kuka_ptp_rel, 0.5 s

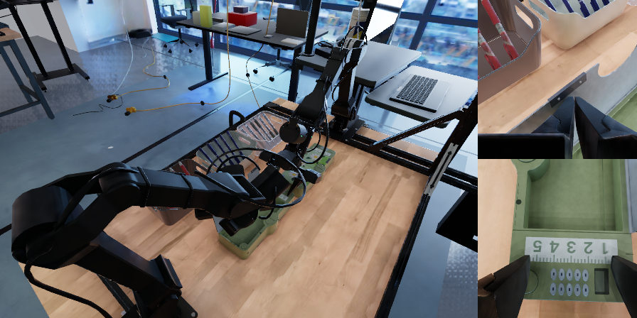R joints 2 112 69 -14 0 -1, -7 10 57, -2 54 -84, 100 3 0, 56. L joints -16 72 36 -27 -47 -55, 45 179 127, 60 -51 -62, -65 -76 0, 0. Camera -258 517 629, 49 -59 -64, -77 -63 0

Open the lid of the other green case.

R: PTP_REL {A1 0.08, A2 -3.56, A3 4.36, A4 -7.83, A5 0.04, A6 0.06}
R: GRIP(56.2)
L: PTP_REL {A1 4.06, A2 -3.84, A3 2.61, A4 -2.88, A5 2.05, A6 5.02}
